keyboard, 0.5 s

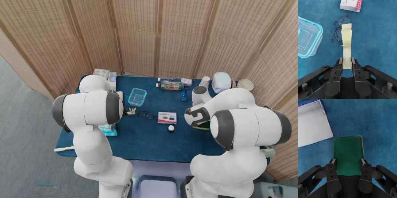R 342 1054 550, 24 97 -7, -27 -1 -96, 47. L -163 1055 628, 44 90 4, 10 -1 -99, 17. Camera 1156, 0 82 57, 100 0 0

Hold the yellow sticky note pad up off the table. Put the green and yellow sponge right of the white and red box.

R> a29 f17 w50 q18 L> x17
